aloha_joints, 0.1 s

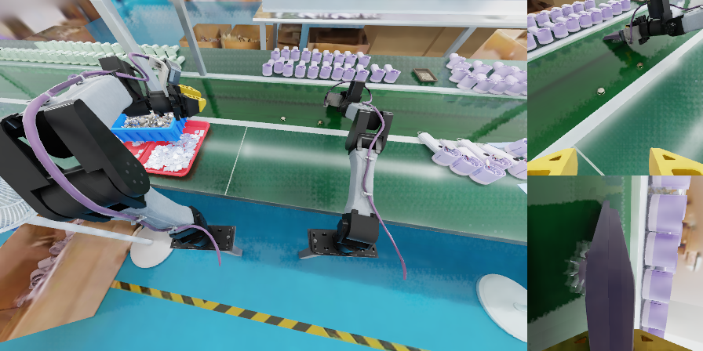R joints -11 166 138 6 -2 -91, 729 -375 45, 91 -16 -38, 37 -6 93, 12. L joints 26 87 73 -44 73 58, 361 229 288, 56 -79 -25, -82 -57 -2, 33. Camera -77 4 573, 50 5 -86, 4 -100 -3
[0.453, 1.518, 1.274, -0.769, 1.273, 1.012, 0.36, -0.198, 2.897, 2.414, 0.097, -0.028, -1.587, 0.13]

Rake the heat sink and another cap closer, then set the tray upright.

[0.453, 1.518, 1.274, -0.769, 1.273, 1.012, 0.36, -0.202, 2.856, 2.315, 0.142, -0.033, -1.585, 0.00]
